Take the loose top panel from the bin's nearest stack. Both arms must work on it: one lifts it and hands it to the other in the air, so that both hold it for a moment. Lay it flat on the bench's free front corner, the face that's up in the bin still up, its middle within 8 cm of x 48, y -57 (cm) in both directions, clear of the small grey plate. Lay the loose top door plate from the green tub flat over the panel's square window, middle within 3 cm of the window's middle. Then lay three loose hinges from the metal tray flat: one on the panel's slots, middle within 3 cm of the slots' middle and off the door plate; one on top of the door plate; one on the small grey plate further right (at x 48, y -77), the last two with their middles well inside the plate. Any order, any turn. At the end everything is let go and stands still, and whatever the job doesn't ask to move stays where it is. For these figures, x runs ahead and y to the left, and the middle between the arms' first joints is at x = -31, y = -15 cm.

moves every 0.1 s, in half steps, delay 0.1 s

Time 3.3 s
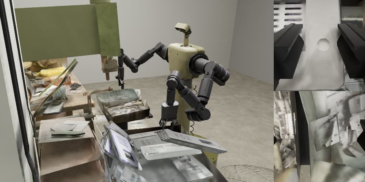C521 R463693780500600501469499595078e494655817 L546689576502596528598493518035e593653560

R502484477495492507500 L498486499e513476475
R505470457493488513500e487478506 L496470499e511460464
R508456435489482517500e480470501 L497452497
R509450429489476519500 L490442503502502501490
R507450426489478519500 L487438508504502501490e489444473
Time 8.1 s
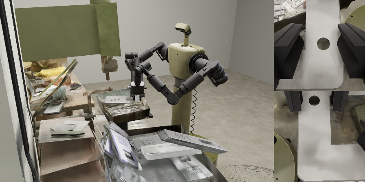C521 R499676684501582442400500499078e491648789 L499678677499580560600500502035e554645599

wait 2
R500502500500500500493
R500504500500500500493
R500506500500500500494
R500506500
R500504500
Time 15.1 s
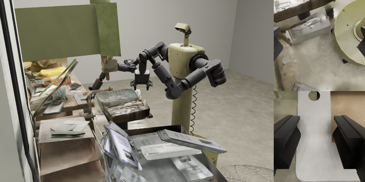C521 R394701720447582478462501593034e490646785 L506649648498580560600501502072e555628581

R500506500
R500506500
R500504500
hold
R500504500
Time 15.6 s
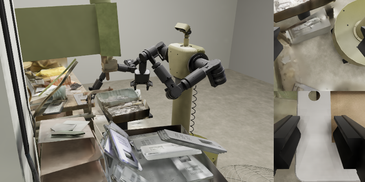C521 R394702720447582478462501593034e490647785 L506649648498580560600501502072e555628581

R500506500
R500504500
R499504502
R500506500
R500506500
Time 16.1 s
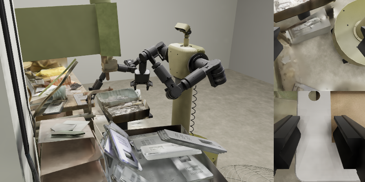C521 R394702720447582478462500592034e491647785 L506649648498580560600501502072e555628581

hold
R500504500
R500506500
R500506500
R500500500
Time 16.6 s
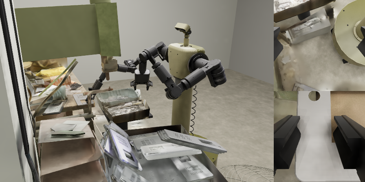C521 R393702720446581478461500592035e491647785 L506649648498580560600501502072e555628581

R500500500
hold
hold
hold
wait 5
R500500500500500500540
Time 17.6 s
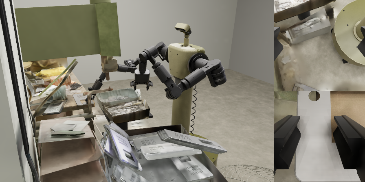C521 R393702720446581478462500592035e491647785 L506649648498580560600501502072e555628581

R500500500500500500540
R500500500500500500537
R500500500500500500518
R500500500500498500506
hold
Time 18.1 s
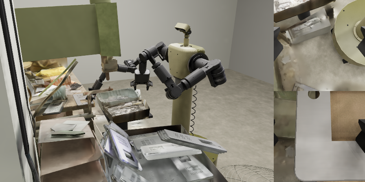C521 R393703720447582478462500592076e491647785 L506649648498580560600501502072e555628581

hold
hold
R499484502
R501468503500502500500
R512450521500512500500
R524440540500518500500
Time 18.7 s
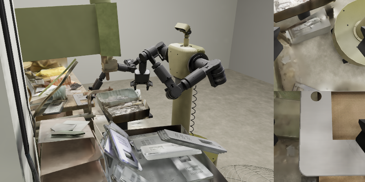C521 R395699720447582479464501593076e490646785 L506649648498580560600501502072e555628581

R524454540500516500500
R519472536503514499500
R510486520503508499500
R501498504
R500500500
